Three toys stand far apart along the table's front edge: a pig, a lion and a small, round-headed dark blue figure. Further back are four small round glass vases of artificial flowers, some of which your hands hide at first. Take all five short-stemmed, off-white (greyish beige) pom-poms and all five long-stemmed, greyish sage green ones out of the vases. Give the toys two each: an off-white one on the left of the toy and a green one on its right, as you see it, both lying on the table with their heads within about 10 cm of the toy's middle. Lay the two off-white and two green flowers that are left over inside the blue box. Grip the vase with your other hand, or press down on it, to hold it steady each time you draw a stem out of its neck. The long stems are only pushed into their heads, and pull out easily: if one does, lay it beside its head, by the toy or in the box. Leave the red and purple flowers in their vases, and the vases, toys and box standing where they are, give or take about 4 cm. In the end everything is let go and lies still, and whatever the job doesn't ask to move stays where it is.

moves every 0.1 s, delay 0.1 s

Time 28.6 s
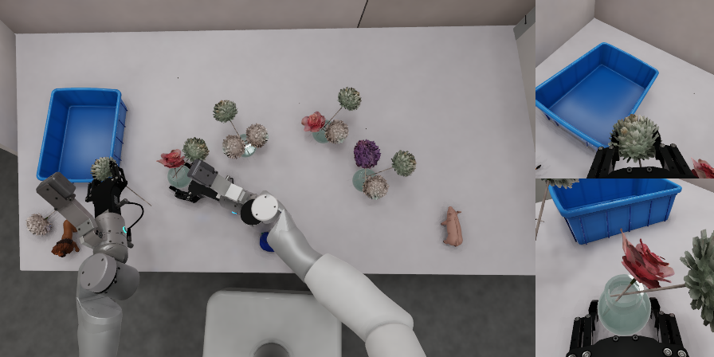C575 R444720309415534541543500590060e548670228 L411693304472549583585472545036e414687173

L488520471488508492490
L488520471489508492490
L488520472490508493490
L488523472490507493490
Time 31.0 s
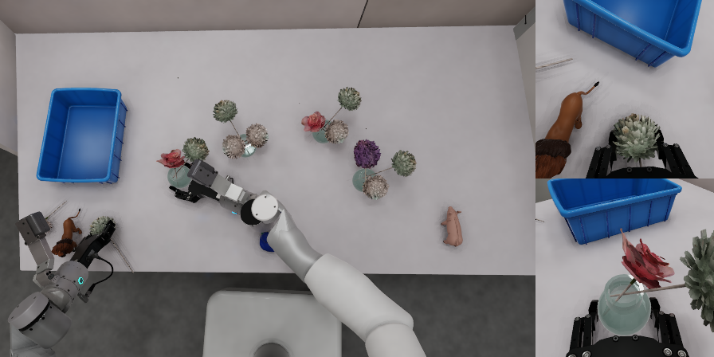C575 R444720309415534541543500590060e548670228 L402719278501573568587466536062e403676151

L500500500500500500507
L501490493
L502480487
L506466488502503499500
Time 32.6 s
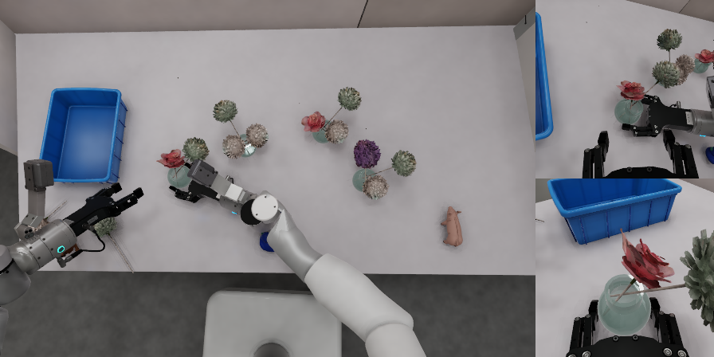C575 R444720309415534541543500590060e548670228 L430689297557553562581451468065e381657176

L522496528506516497500
L524498528505516496500
L526498528505516496500
L528500526506515496500
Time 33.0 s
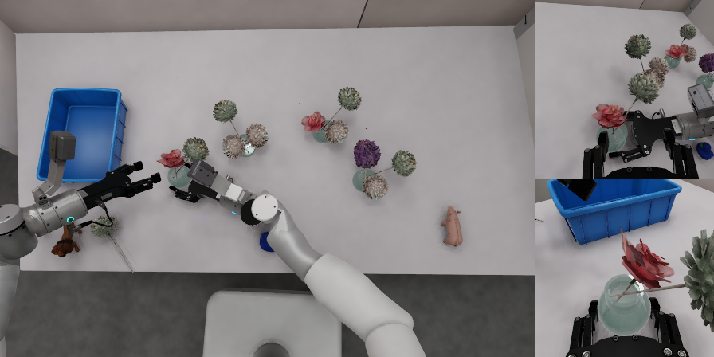C575 R444720309415534541543500590060e548670228 L440689307573546550568451445066e384658194

L528502525506514496500
L527507521504513496500
L524507518503511497500
L518506513503507498500
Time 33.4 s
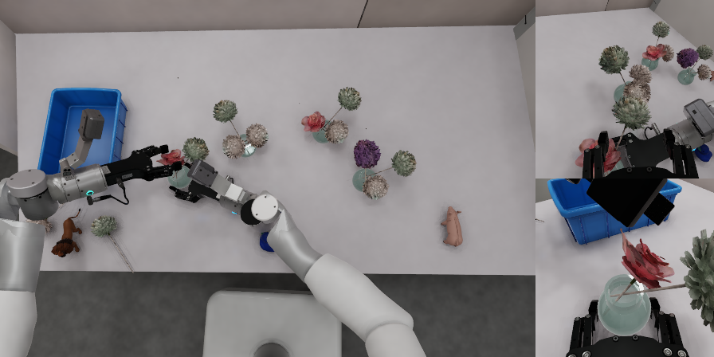C575 R444720309415534541543500590060e548670228 L452692314584539537553452430066e392659209

L514505509502505498500
L511507506501504499500
L511507505
L509505504501502499500
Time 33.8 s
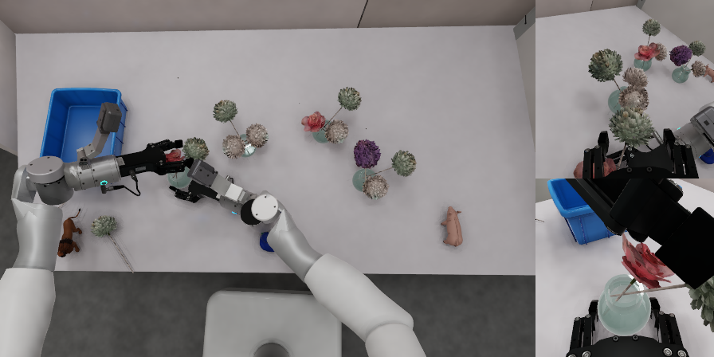C575 R444720309415534541543500590060e548670228 L457694317587537533548453426066e398660216

L507504503
L506503503500502500500
L505503502
L506503502
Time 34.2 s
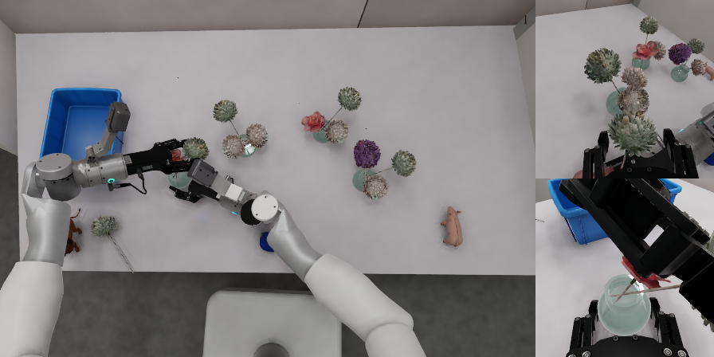C575 R444720309415534541543500590060e548670228 L459696318588536531546453425066e401660219

L506504502
L504503501e499496503
Le498495502
hold
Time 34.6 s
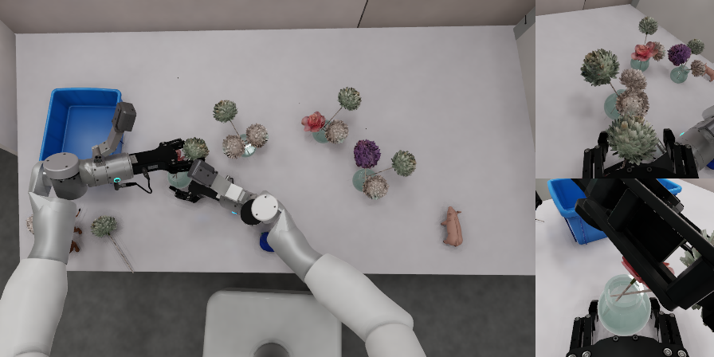C575 R444720309415534541543500590060e548670228 L461697318588536531546453425066e401660219

hold
hold
L499499501500500500460
L499499501500500500460
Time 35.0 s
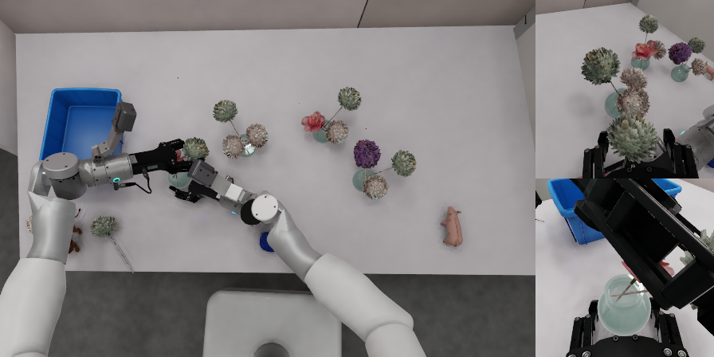C575 R444720309415534541543500590060e548670228 L461697318588536531546453425047e401659220

L500500500500500500465
L501500500500500500479
L501500500500500500479
L500500500500500499479
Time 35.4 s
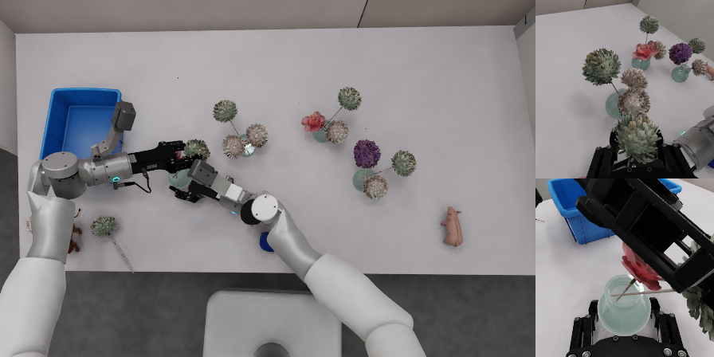C575 R444720309415534541543500590060e548670228 L461697318588536531546453425040e401659220

hold
hold
hold
hold
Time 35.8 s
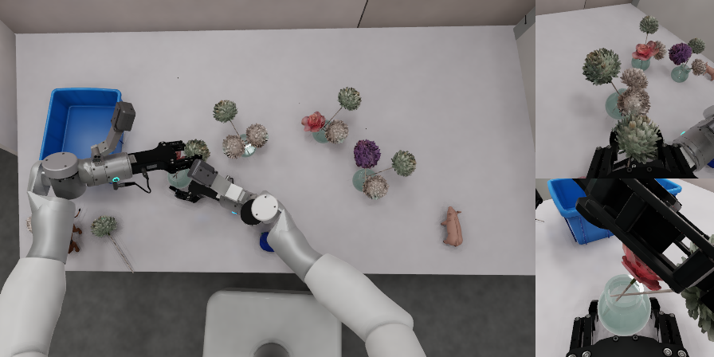C575 R444720309415534541543500590060e548670228 L461697318588536531546452425040e402659221

L507492505
L514483510
L522470515
L526463516
L522465509
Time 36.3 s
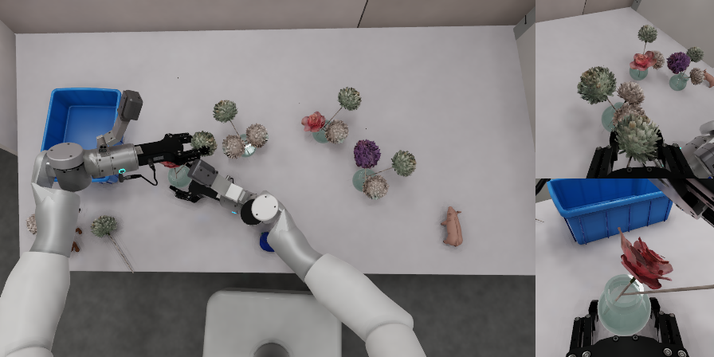C575 R444720309415534541543500590060e548670228 L469687323588536531546452425040e403658223

L517471501
L508485499
L502495499
hold
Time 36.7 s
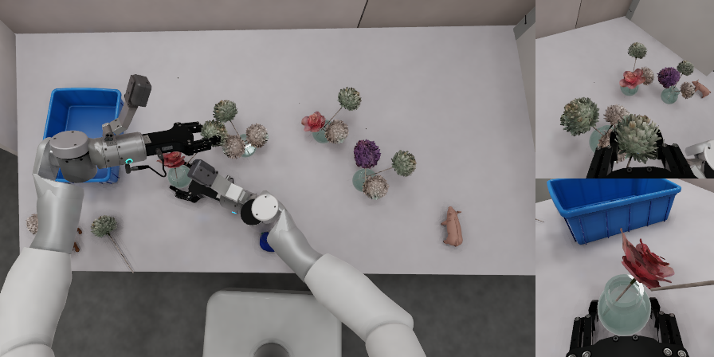C575 R444720309415534541543500590060e548670228 L473681323588535531545453425040e403657224

hold
hold
hold
R500500500500500500514 L497491508
R500500500500500500514 L495483516
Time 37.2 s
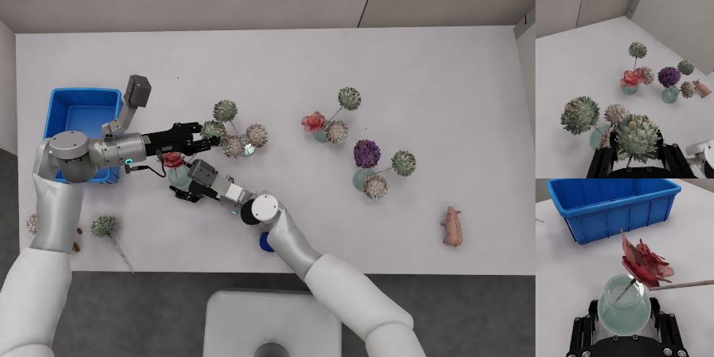C575 R444720309415534541543500590062e548670228 L472681324588536531545452425040e403655225

R500500500500500500511 L484483520501497503490
L474490520500494506490
R506499497 L466497516499492508490
R513498495 L465499513500492508490
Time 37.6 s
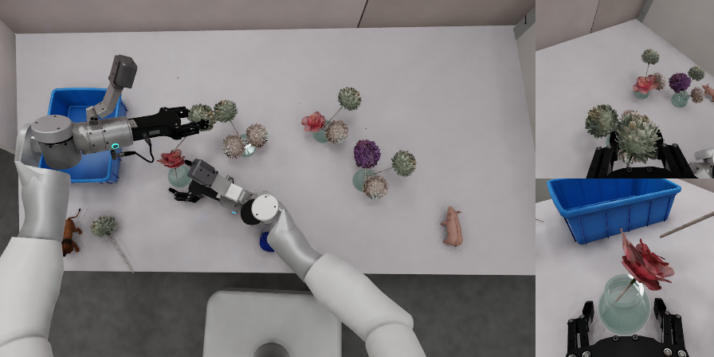C575 R444720309415534541543500590072e550670227 L463676332583541537554455428040e403651227

R519498494500501500500 L464502510500491509490
R520497493500502500500e528503498 L465503509500490509490
R521496493500503501500e528502497 L465504508500490509490
R521497493500502500500 L465507507499490509490
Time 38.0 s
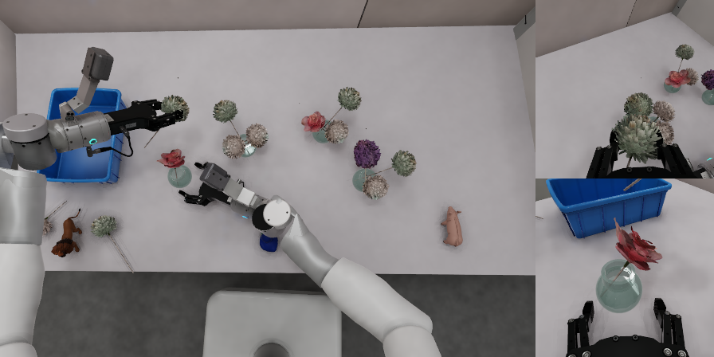C575 R453719307417534543546499589072e559672226 L448678336571552548569464437040e399649225

R522497494499503500500 L465507506499490510490
R522497496500504500500 L465507506499490510490
R522496498500504500500 L465508505499489510490
R523497499500503500500 L465509505499489510490
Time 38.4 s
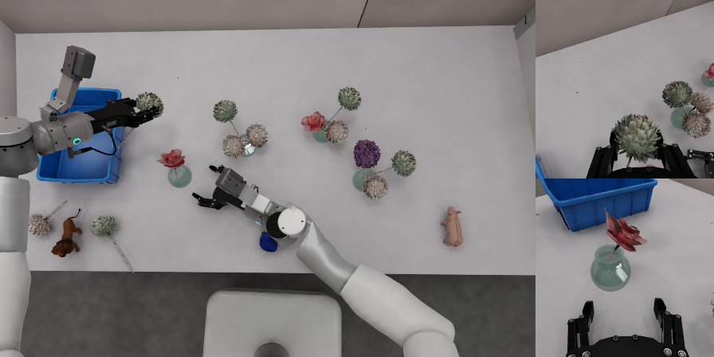C575 R463718305419535548551499586072e569673222 L432682340552563558584475451040e395649221

R523497502500504501500 L466510505500489510490
R523498503500504501500 L466510505500489511490
R523498503500504500500 L467512504499489511490
R523497505500504500500 L467512505499489510490
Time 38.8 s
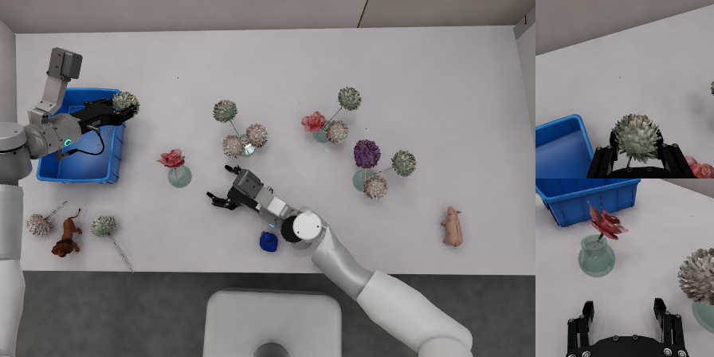C575 R472717306422534552556499583072e576673219 L417686343531569565594490467040e394650220

R522498505500504501500 L468514504499490509490
R523498505500504500500 L469515504499490509490
R523499506499504500500 L469518505499490509490
R522498507500504501500 L471519505499490509490
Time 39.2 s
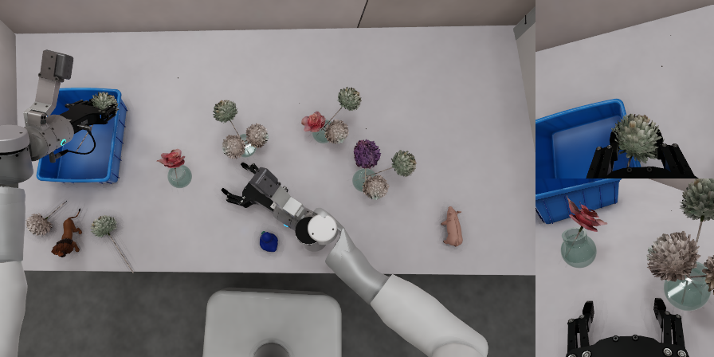C575 R480716308425534556559500580072e581673217 L405691345513572568598501479040e394651220

R523499507500504500500 L472522506499490508490
R523500507500504500500 L474524506499491508490
R522500509500503500500 L477528506499492507490
R521500508500503500500 L482530506499493506490
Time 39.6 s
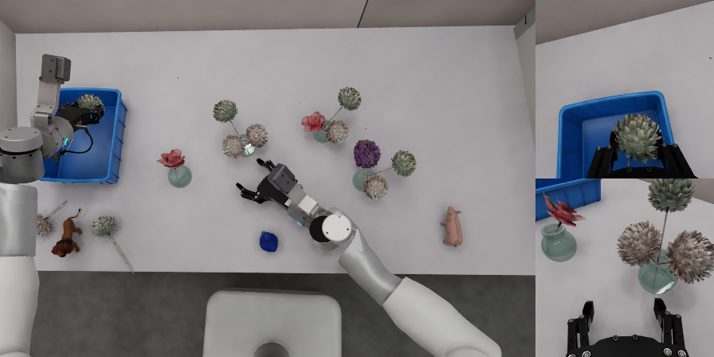C575 R490716311427534560563500577072e585672216 L393700348495573568599513493040e398653221

R513500506 L490520503499496504490
R510501506 L495517503
R511501507 L494518505
R513501508 L495520504499499501490
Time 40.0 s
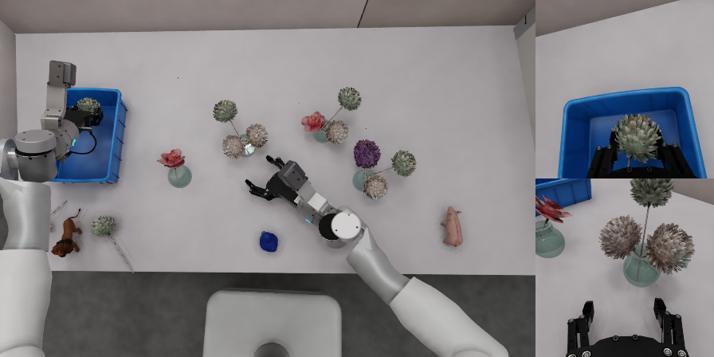C575 R495717313428534561565499576072e587671215 L390710350490573568599517497040e402654224

R509500506e501501497 L496514503
R506501505 L498511503
R505502505 L498510502
R504502504 L499508502
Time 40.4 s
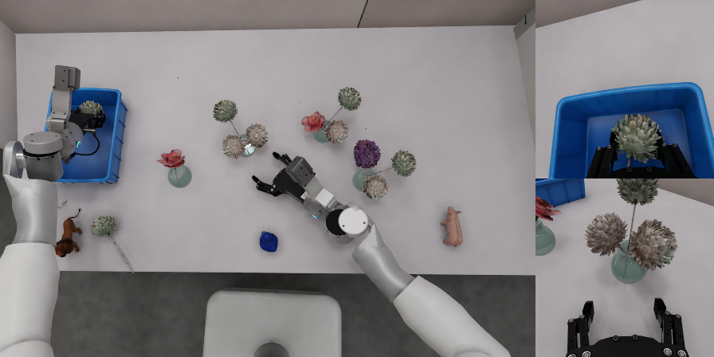C575 R498717315429535561565499576072e587671215 L389714351489573567598517497040e404654226

R503500504 L499507502
R502500504 L499507503
R502500505 L499507502
R502500505 L500506502
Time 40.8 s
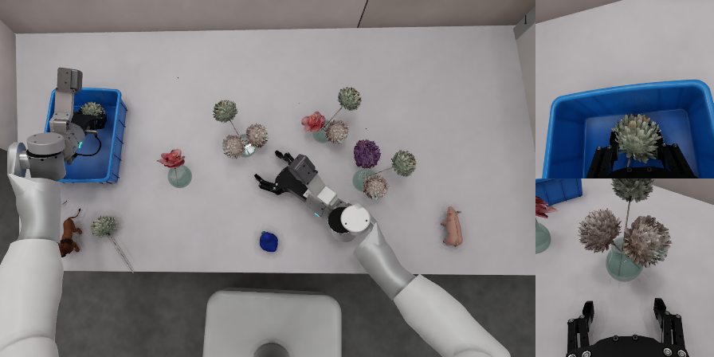C575 R499718316429535561565499576072e587671215 L388717351489573567598517497040e406654228

R501499503 L500504501
hold
hold
hold
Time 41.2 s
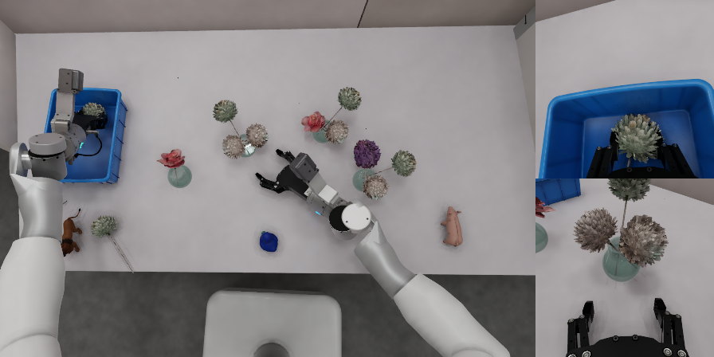C575 R499718317429535561565499576072e587671216 L388718352489573567598517497040e406654228

hold
R499499501 L501500500500500500527
R497500502 L501500500500500500528
R497501503 L500500500500500500521
R497501503 L500500500500500500506
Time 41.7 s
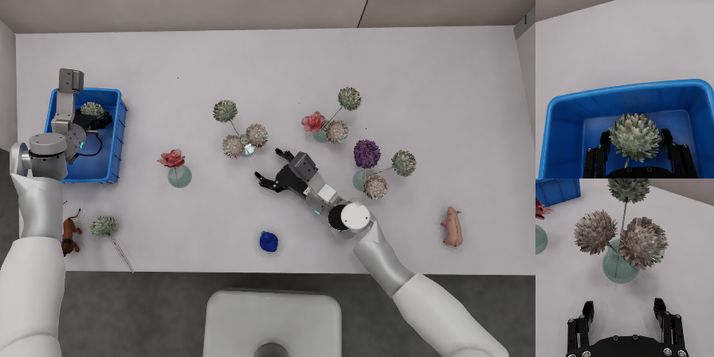C575 R498718318429534561565500576072e586671216 L388718352489573567598517497065e406654228

R497501503 L500488499501500499500
R497500502 L500475498503499498500
R497501502 L501465498505499497500
R497502502 L505464496506499497500
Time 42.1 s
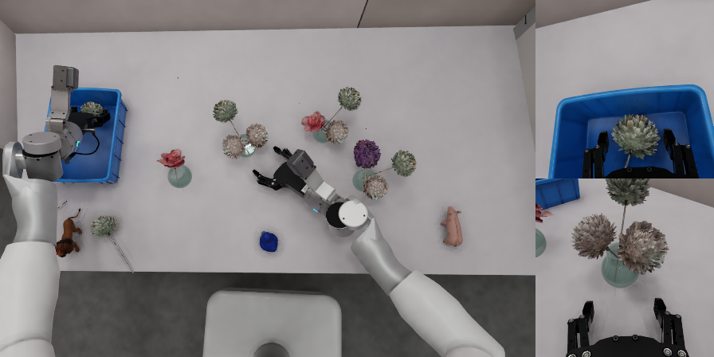C575 R497718319429534561565500576072e585671217 L389710351491571569599514498066e403655224

R497502501 L505469496505499497500
R497501501 L512473494506500497500
R498501501 L519472493507499496500
R498502501 L523472492507499495500
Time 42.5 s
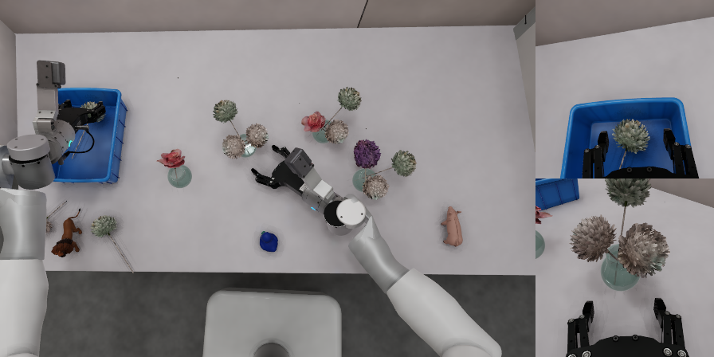C575 R496718320429534561565500576072e584671218 L395696348493565576600508501066e398658217

R498502500 L516480495505500497500
R497502501 L518485494505499497500
R497502502 L525485492506498496500
R496502502 L534485491507500495500
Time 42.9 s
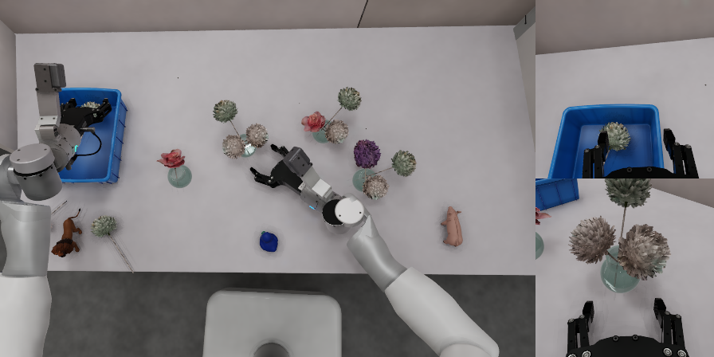C575 R496718321429534561565500576072e583671218 L402690346495560580600504504066e398663213

R495502502 L534487491507500495500
R495502503 L534490491508499495500
R495501503 L536492491508499495500
R496501503 L536495491507499494500
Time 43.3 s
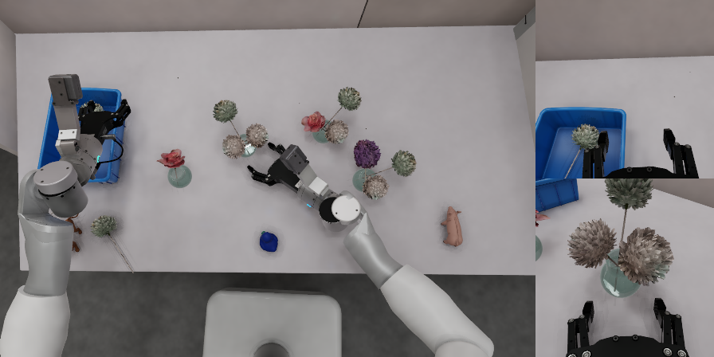C575 R494718322429534561565500576072e581671220 L416686342497551586600497505066e402671207

R495502503 L536495491507499494500
R495503503 L536496491507499495500
R495502502 L536498492507499495500
R496502502 L536499492507499495500
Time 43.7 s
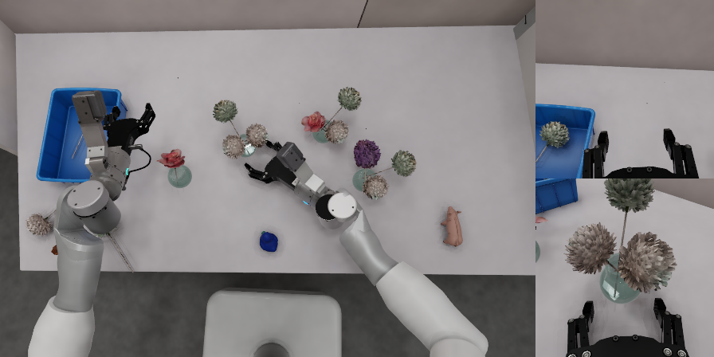C575 R492719323429534561565500576072e578671221 L430684339499542591599488506066e408678203

R496502503 L537501492506499496500
R495502503 L538502493506500496500
R495501503 L538503493506500496500
R495501503 L537505494505499496500
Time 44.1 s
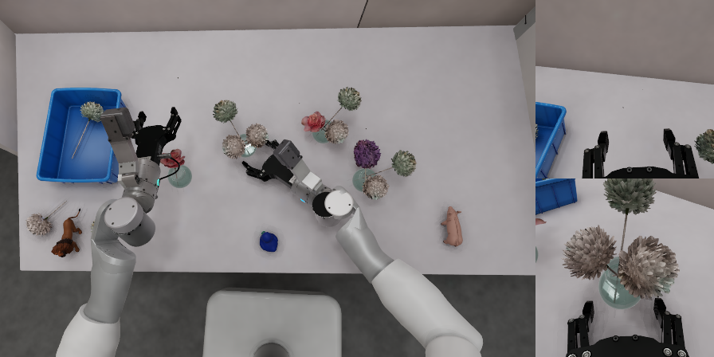C575 R490719325429534561565500576072e576671222 L444684336500533594598482506066e416683199

R496501503 L538505495505500496500
R495502503 L538506496504500496500
R495502503 L536509497504499497500e525509497
R495501502 L537511501502500498500
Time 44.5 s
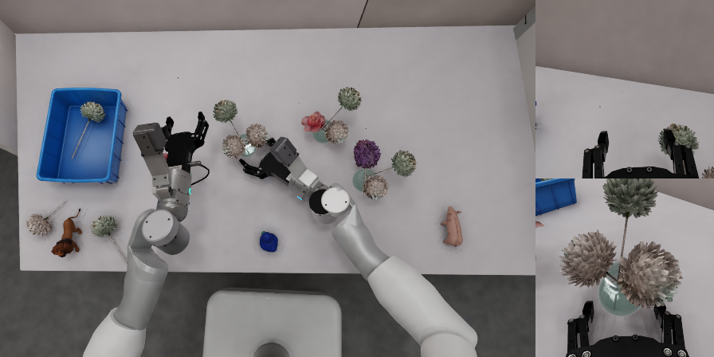C575 R488719327429534561565500576072e574671224 L461686334501526597597476506066e425686198

R496501503 L536515503
R496502503 L529514509
R497502502 L522513511
R497501501 L516511511
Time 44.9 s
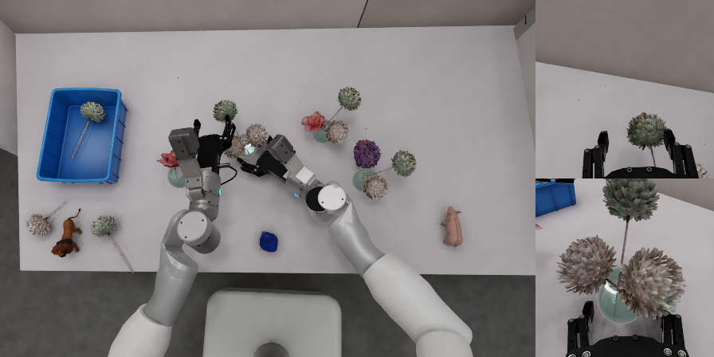C575 R487719328429534561565500576072e572670225 L471691336501527596597475506066e432687200

R498501501 L510509511
R498501500 L505507511
R499502500 L502506510
R499502500 L502504508
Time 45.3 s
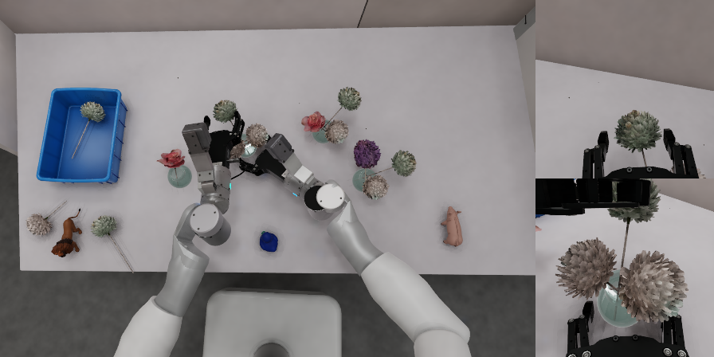C575 R487719328429534561565500576072e571670225 L474695340501527596597475506066e436686204

R499501500 L502504507
L501502504
R499501500 L500501504e495496506
L500502506e495496508
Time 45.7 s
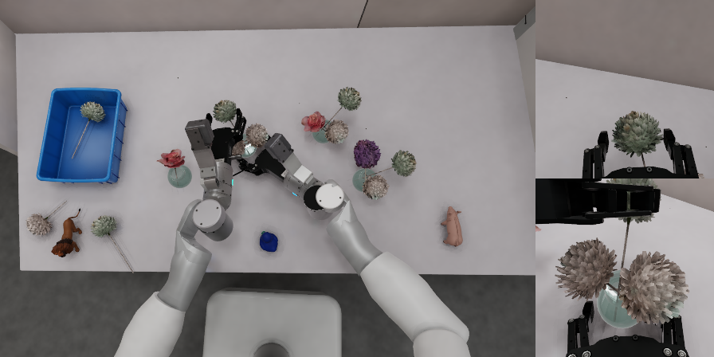C575 R486719328429534561565500576072e571670225 L475696342501527596597475506066e436685206

R499501500 L499503507
R499501500 L500502505
L500500503
hold
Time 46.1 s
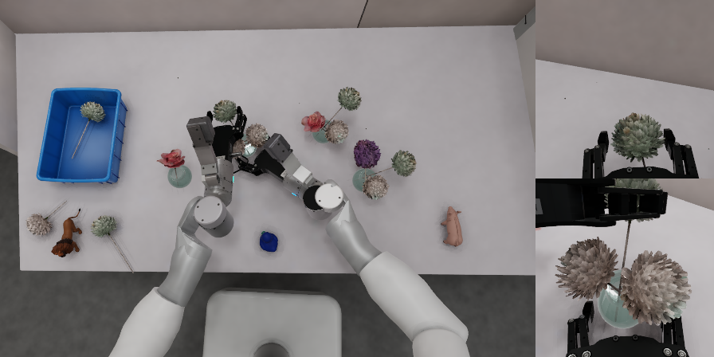C575 R486720328429534561565500576072e571670225 L475697344501527596597475506066e436685207

hold
hold
R500500500500500500475 L500499500501500500460
R500500500500500500475 L500500500501500500460
